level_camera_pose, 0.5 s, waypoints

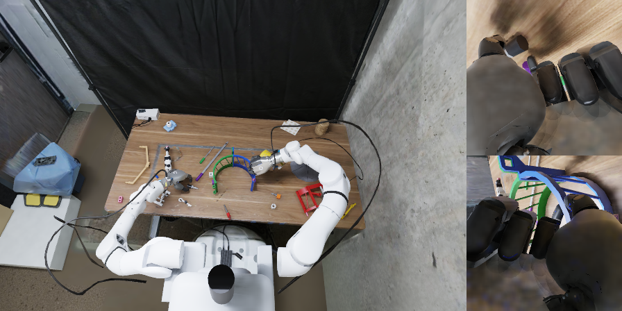R 118 1249 679, -38 62 68, 90 7 44, 6, tips -65 -155 226, -65 -168 226, -31 -138 134, -12 -143 127, 7 -146 125. L -252 1355 606, 23 97 -5, 20 0 98, 40, tips -55 146 221, -54 197 222, -18 147 127, 0 153 117, 17 159 112. Camera 1378, 1 86 51, 100 -1 0
R529812420462562568590507544006t500500500i500500500m500500500r500500500l500500500 L437839401523597495520500598040t500500500i500500500m500500500r500500500l500500500

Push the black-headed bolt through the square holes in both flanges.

R529812420462562568590507544000i500501500 L438842401522597496520500598000t505510497i504488498
